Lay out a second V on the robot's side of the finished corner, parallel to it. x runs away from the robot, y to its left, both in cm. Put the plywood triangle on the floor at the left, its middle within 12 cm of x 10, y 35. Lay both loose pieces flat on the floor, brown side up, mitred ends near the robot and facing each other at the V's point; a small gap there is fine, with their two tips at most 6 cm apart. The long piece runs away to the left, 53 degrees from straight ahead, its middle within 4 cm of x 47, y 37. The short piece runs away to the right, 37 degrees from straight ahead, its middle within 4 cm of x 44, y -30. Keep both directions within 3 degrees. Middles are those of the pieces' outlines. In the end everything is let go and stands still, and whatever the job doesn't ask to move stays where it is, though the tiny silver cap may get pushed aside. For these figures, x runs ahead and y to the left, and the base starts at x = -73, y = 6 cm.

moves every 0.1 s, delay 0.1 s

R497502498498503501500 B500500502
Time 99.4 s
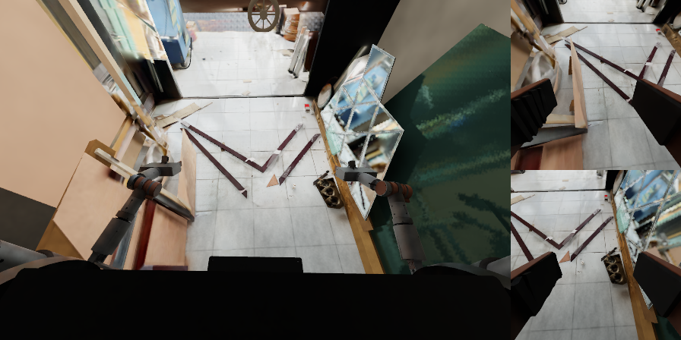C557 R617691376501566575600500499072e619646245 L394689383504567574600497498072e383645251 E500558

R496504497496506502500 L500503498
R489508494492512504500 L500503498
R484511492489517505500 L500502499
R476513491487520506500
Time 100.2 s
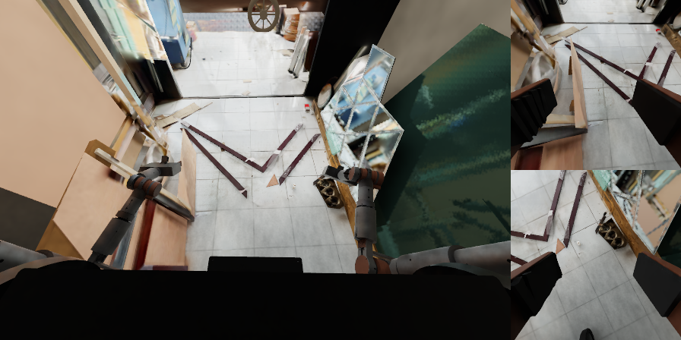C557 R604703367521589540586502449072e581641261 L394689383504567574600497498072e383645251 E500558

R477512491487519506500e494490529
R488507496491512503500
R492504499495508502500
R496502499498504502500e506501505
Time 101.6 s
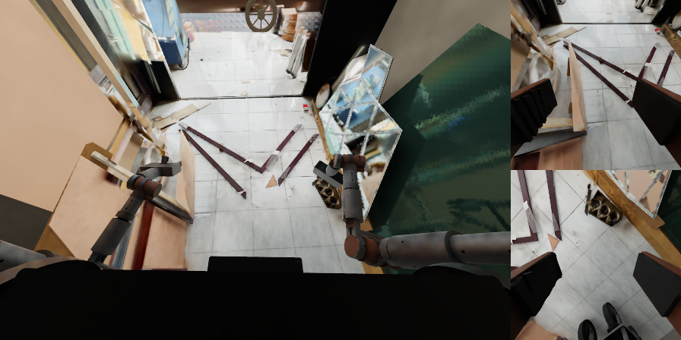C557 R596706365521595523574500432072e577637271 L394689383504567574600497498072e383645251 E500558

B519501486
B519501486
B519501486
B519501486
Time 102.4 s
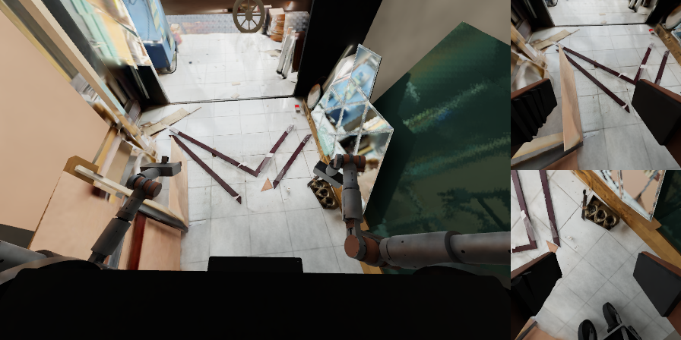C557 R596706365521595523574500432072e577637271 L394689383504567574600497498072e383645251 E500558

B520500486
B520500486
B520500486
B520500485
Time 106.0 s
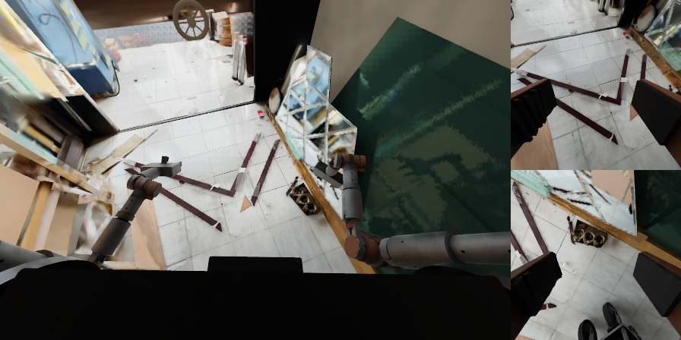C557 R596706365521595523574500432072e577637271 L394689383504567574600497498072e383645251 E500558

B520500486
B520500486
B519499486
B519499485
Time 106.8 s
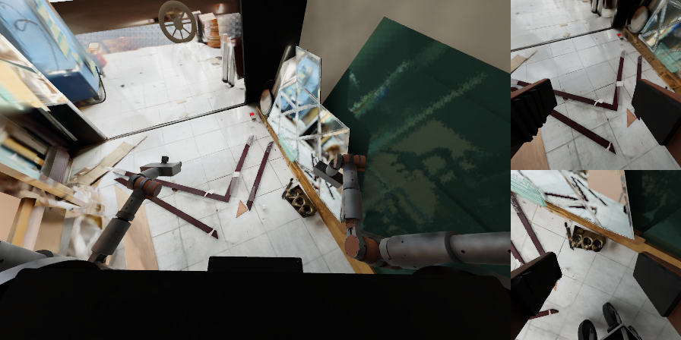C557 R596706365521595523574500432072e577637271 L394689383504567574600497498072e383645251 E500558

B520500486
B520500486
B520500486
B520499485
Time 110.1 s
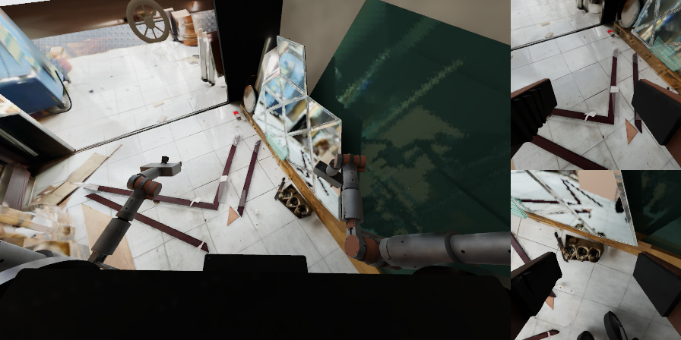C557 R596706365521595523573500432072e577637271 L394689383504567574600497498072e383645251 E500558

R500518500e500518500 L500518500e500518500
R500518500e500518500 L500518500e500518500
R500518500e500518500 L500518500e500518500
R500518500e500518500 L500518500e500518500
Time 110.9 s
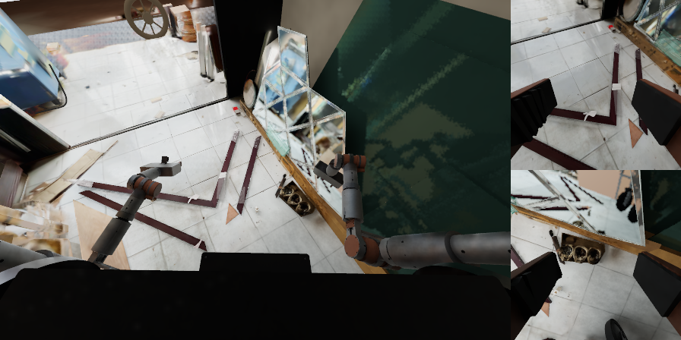C557 R596706365521595523573500432072e577637271 L394689383504567574600497498072e383645251 E500558

R500518500e500518500 L500518500e500518500
R499519500e500518500 L500518500e500518500
R500518500e500518500 L500518500e500518500
R500518500e500518500 L500518500e500518500
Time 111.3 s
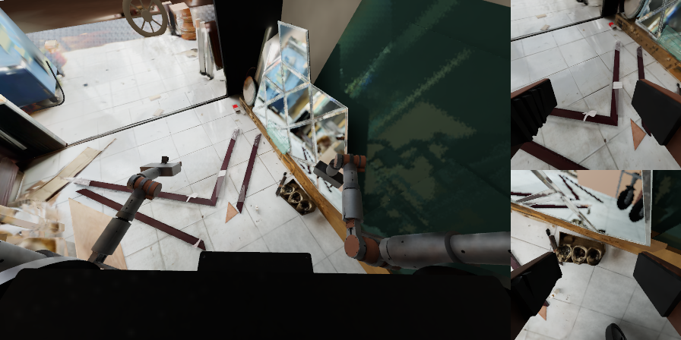C557 R596707365521595523573500432072e577637271 L394689383504567574600497498072e383645251 E500558

R500518500e500518500 L500518500e500518500
R500518500e500518500 L500518500e500518500
R500518500e500518500 L500518500e500518500
R500518500e500518500 L500518500e500518500
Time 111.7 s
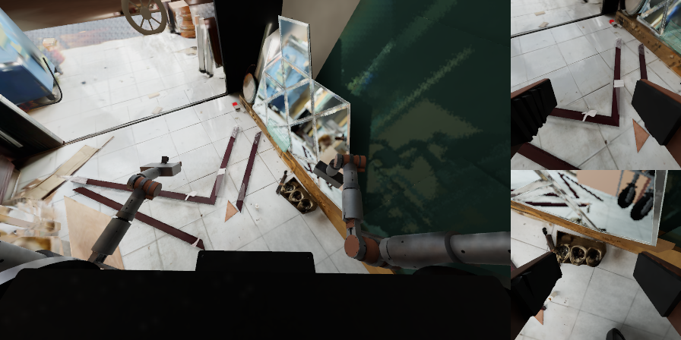C557 R596707365521595523573500432072e577637271 L394689383504567574600497498072e383645251 E500558

R500518500e500518500 L500518500e500518500
R500518500e500518500 L500518500e500518500
R500518500e500518500 L500518500e500518500
R500518500e500518500 L500518500e500518500
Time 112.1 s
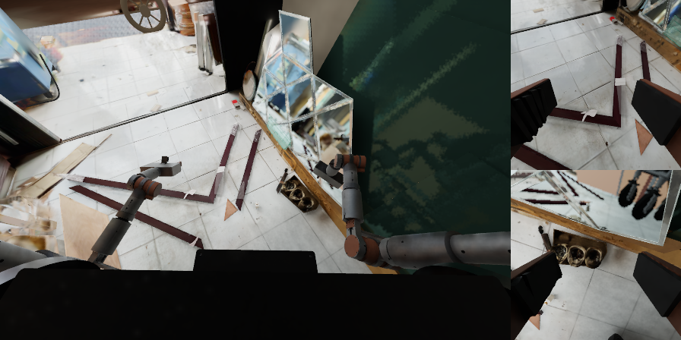C557 R596707365521595523573500432072e577637271 L394689383504567574600497498072e383645251 E500558

R500518500e500518500 L500518500e500518500
R500518500e500518500 L500518500e500518500
R500518500e500518500 L500518500e500518500
R500518500e500518500 L500518500e500518500
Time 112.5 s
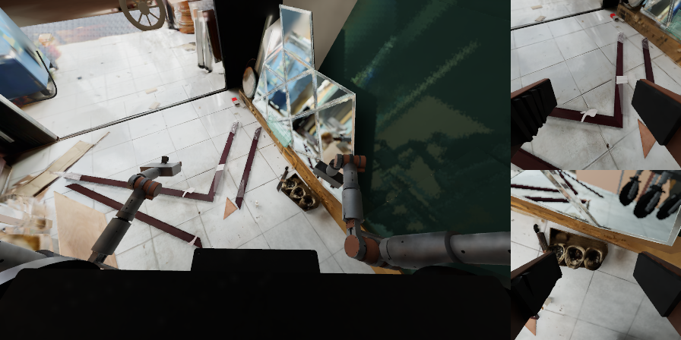C557 R596707365521595523573500432072e577637271 L394689383504567574600497498072e383646251 E500558

R500518500e500518500 L500518500e500518500
R500518500e500518500 L500518500e500518500
R500518500e500518500 L500518500e500518500
R500518500e500518500 L500518500e500518500
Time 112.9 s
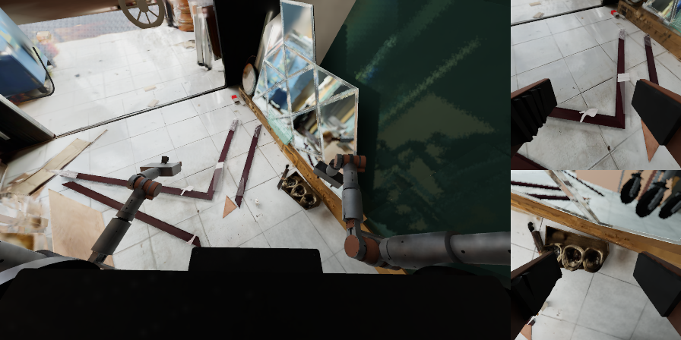C557 R596707365521595523573500432072e577637271 L394689383504567574600497498072e383645251 E500558

R500518500e500518500 L500518500e500518500
R500518500e500518500 L500518500e500518500
R500518500e500518500 L500518500e500518500
R500518500e500518500 L500518500e500518500
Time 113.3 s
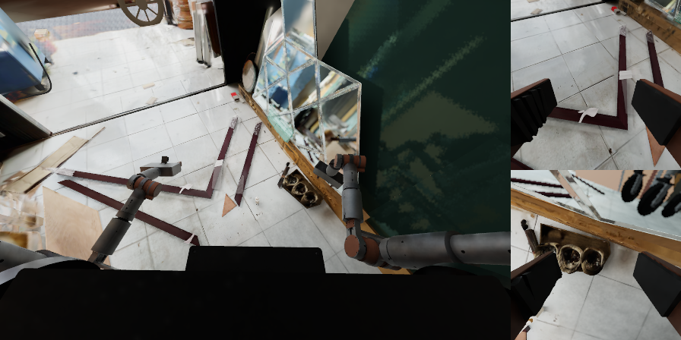C557 R596707365521595523573500432072e577637271 L394689383504567574600497498072e383645251 E500558

R500518500e500518500 L500518500e500518500
R500518500e500518500 L500518500e500518500
R500518500e500518500 L500518500e500518500
R500518500e500518500 L500518500e500518500
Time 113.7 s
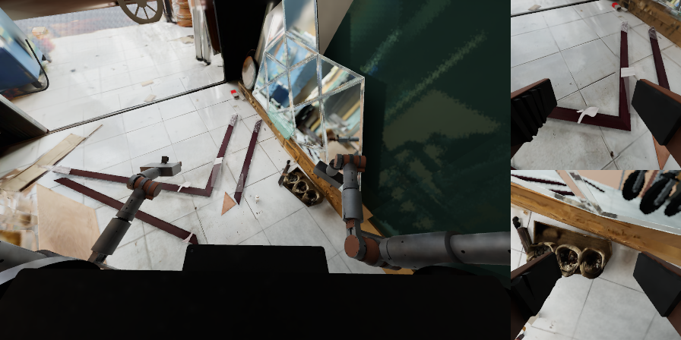C557 R596707365521595523573500432072e577637271 L394689383504567574600497498072e383645251 E500558

R500518500e500518500 L500518500e500518500
R500518500e500518500 L500518500e500518500
R500518500e500518500 L500518500e500518500
R500518500e500518500 L500518500e500518500
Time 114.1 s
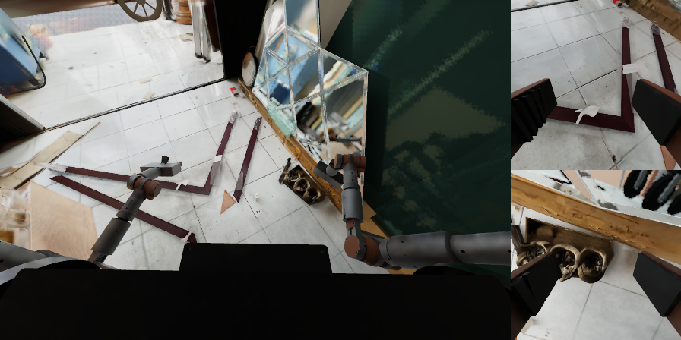C557 R596707365521595523573500432072e577636271 L394689383504567574600497498072e383645251 E500558

R500512500e500512500 L500512500e500512500
R500506500e500506500 L500506500e500506500
R500503500e500504500 L500503500e500504500
R500503500e499505500 L500504499e500505500
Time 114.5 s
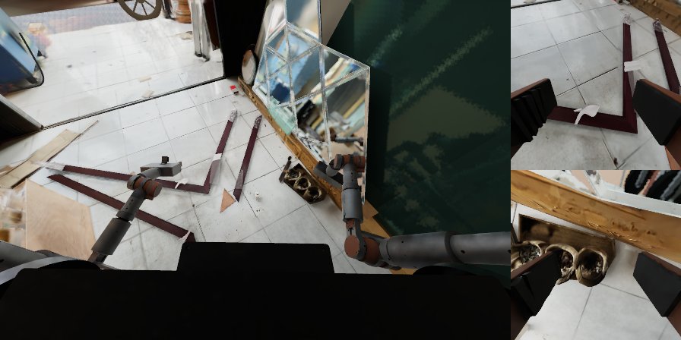C557 R596707365521595523573500432072e577637271 L394689383504567574600497498072e383646251 E500558

R500503500e499505500 L500503500e500506500
R500503500e500504500 L500503500e500504500
R500503500e500503500 L500503500e500503500
R500503500e500504500 L500503500e500504500
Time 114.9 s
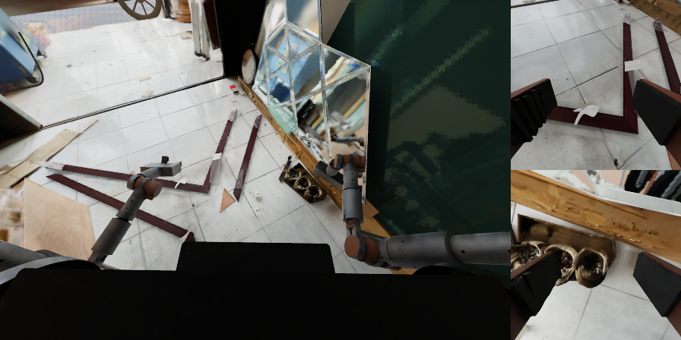C557 R596707365521595523573500432072e577637271 L394689383504567574600497498072e383646251 E500558

R500503500e499505500 L500503500e499505500
R500503500e499506500 L500503500e499506500
R499504500e500505500 L500503500e500505500
R500503500e500503500 L500503500e500504500
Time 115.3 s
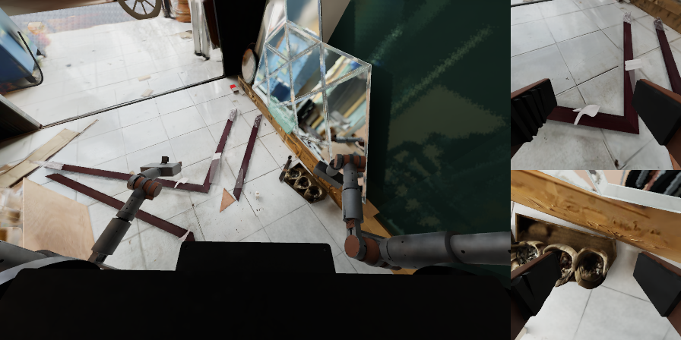C557 R596707365521595523573500432072e577637271 L394689383504567574600497498072e383646251 E500558

R500503500e499504500 L500503500e500505500
R500503500e499505500 L500503500e500505500
R500503500e500504500 L500503500e500504500
Re500502500 Le500502500
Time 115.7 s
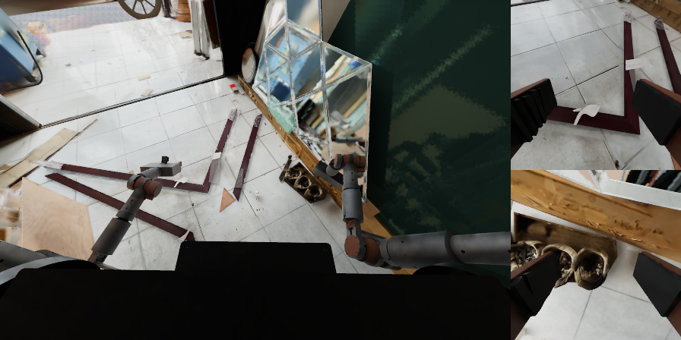C557 R596707365521595523573500432072e577637271 L394689383504567574600497498072e384645251 E500558

Re499502500 Le500502500
Re499502500 Le500502500
Re500502500 Le500502500
Re500502500 Le500502500
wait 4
L511506501498501499500e501501505
L540520502493505496500e506501518
L577533501486510492500e512500533
L605540495480514492500e518497548
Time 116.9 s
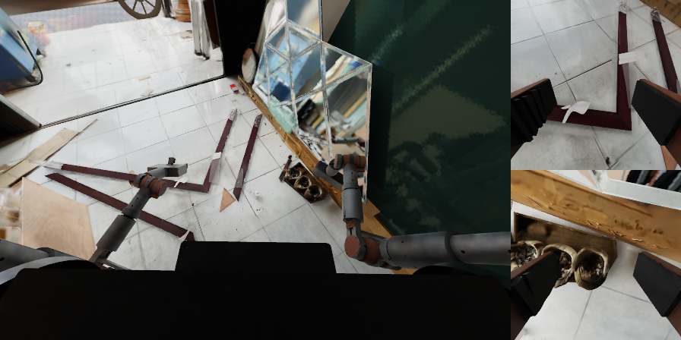C557 R596707365521595523573500432072e577637271 L410698382513575565599491491072e387645259 E500558

L617538485477518495500e522492558
L612533473475520500500e525486563
L592526465476520507500e527480564
L564518464478519512500e527476560
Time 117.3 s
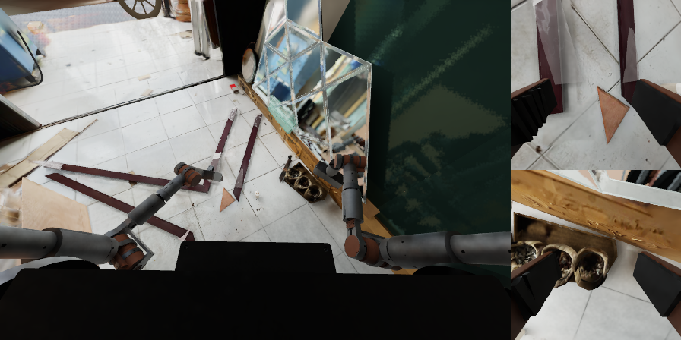C557 R596707365521595523573500432072e577637271 L455714369525593527594484470072e396640282 E500558

L535510469482515516500e526473554
L512503479487511517500e522474544
L498499488491508515500e517478532
L496497495495505510500e510486519
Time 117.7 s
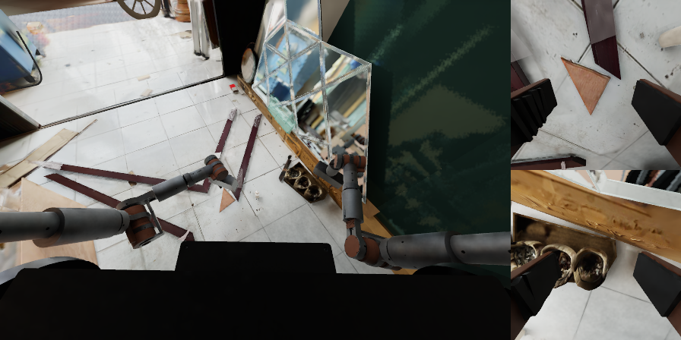C557 R596707365521595523573500432072e577637271 L463717359507600504590496457072e405631299 E500558

L499498500499502503500e503495508
hold
hold
hold
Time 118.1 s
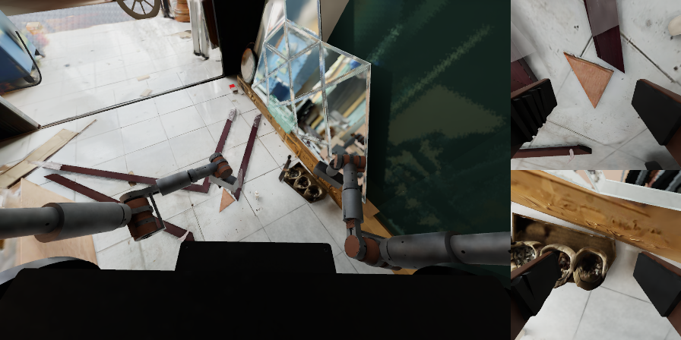C557 R596707365521595523573500432072e577637271 L463717358501600502589500454072e407628303 E500558

hold
L496507492
L491513485
L484526472500499501500
L480535464
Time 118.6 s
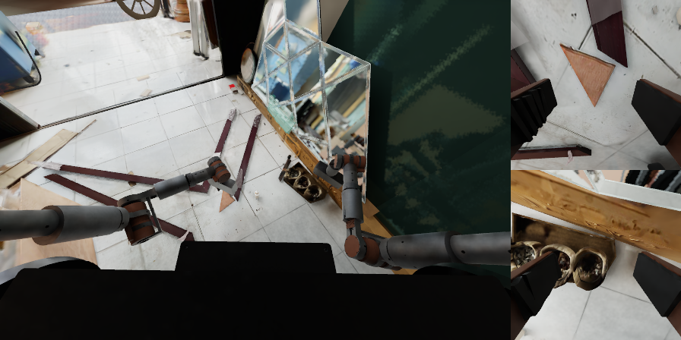C557 R596707365521595523573500432072e577637271 L460722352501600503589500455072e404631299 E500558

L484539470
L490538481499499500500
L495529491
L498520497
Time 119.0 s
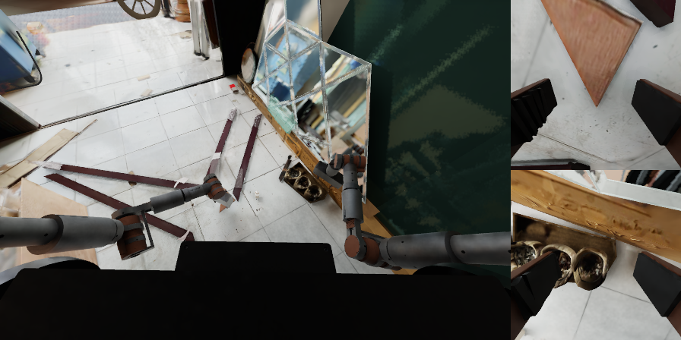C557 R596707365521595523573500432072e577637271 L454737343500600501590500456072e400636292 E500558

L500512500
L500508500
L500504500
hold
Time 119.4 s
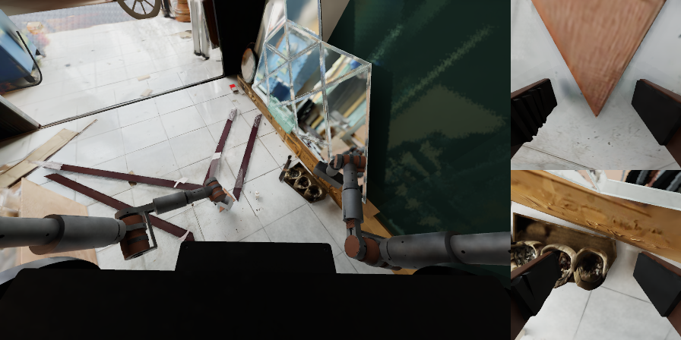C557 R596707365521595523573500432072e577637271 L454741343500600501590500456072e402635292 E500558

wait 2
L500501500
L500502500
L500503500
L501502500
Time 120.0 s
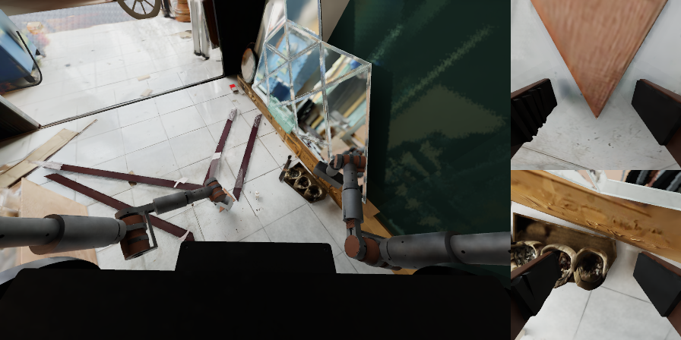C557 R596707365521595523573500432072e577637271 L454741343501600502590500456072e403635292 E500558

L500502500
L500503500
L500503500
L500502500
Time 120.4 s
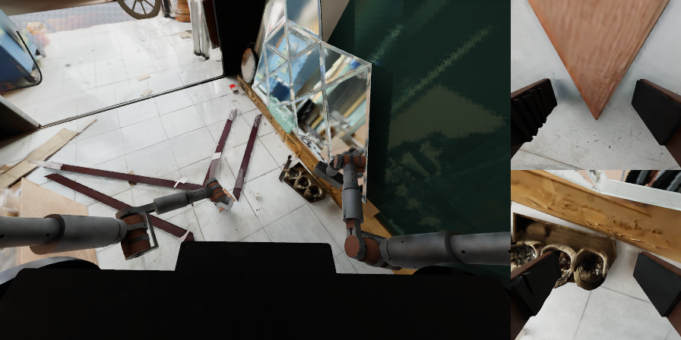C557 R596707365521595523573500432072e577637271 L454742343500600502590500456072e403635293 E500558

L500502500
L500502501
L500500500
hold
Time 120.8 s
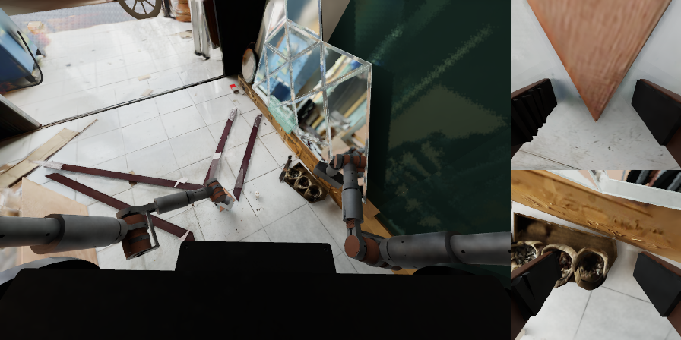C557 R596707365521595523573500432072e577637271 L455742343501600502590500456072e404635293 E500558

hold
hold
hold
L500501500500500500495
L500501500500500500495
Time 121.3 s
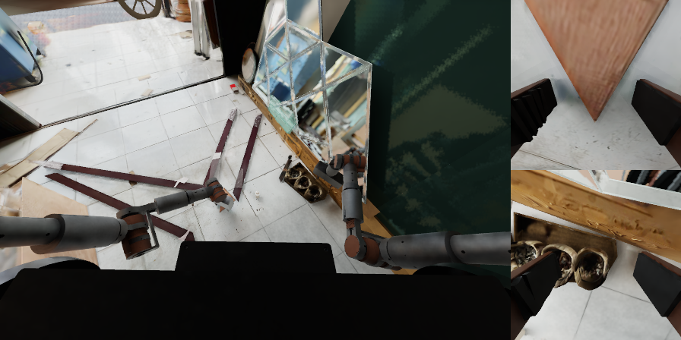C557 R596707365521595523573500432072e577637271 L455742344501600502590500456069e404635293 E500558

L500501500500500500492
L500501500500500500492
L500501500500500500492
L500501500500500500492
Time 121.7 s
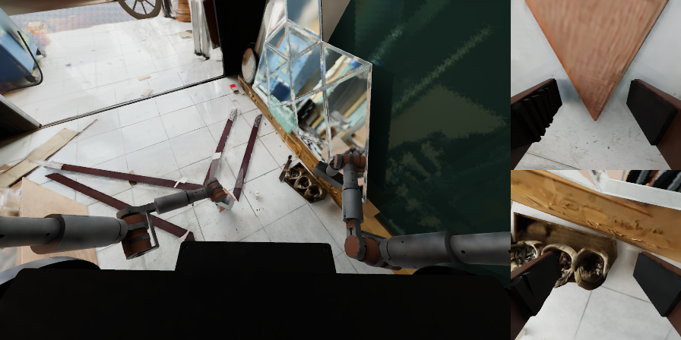C557 R596707365521595523573500432072e577637271 L455742343501600502590500456061e404635293 E500558

L500501500500500500492
L500500500500500500492
L500500500500500500492
L500501500500500500492
